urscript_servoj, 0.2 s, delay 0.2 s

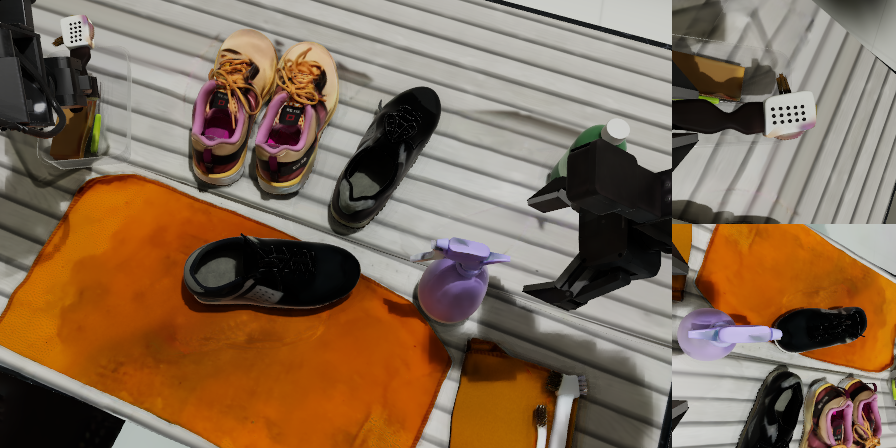R joints -118 -49 135 -108 -59 10 42, 411 -113 219, -11 56 -82, 98 18 0, 88. L joints -12 45 12 -94 102 69 66, 457 474 143, 43 21 -88, 43 -90 0, 26. Camera 163 16 826, 32 11 -94, 33 -94 0
servoj([-2.0602, -0.8491, 2.3630, -1.8807, -1.0359, 0.1671, 0.7261]) # right
rq_move(44) # right
servoj([-0.2145, 0.7909, 0.2012, -1.6488, 1.7723, 1.2118, 1.1603]) # left
rq_move(193) # left

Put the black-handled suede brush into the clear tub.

servoj([-2.0148, -0.8119, 2.3588, -1.8771, -1.0349, 0.1599, 0.6783]) # right
rq_move(70) # right
servoj([-0.1862, 0.7725, 0.1778, -1.6340, 1.6595, 1.1766, 1.0572]) # left
rq_move(255) # left
